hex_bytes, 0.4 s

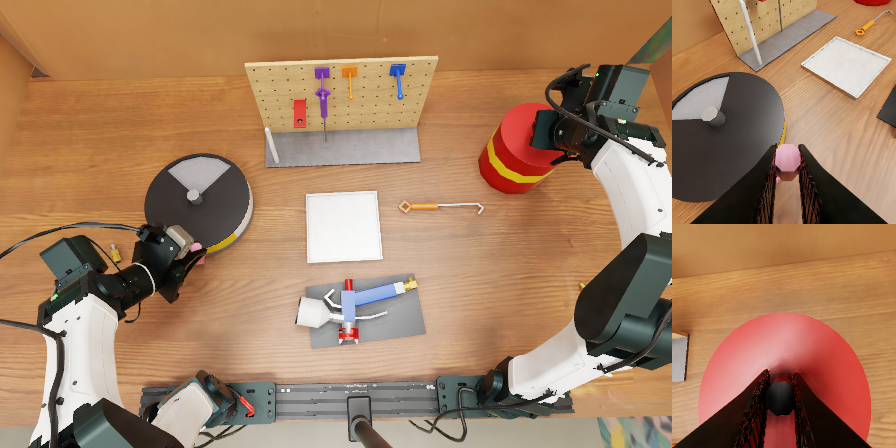R 392 644 427, 5 78 62, 100 1 -9, 21. L -264 672 189, 50 61 62, 74 7 -66, 18. Camera 801, -1 94 34, 100 1 0

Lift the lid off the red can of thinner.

81F85E6E97E07C9825FFF81F8D385C8264E5710FFF
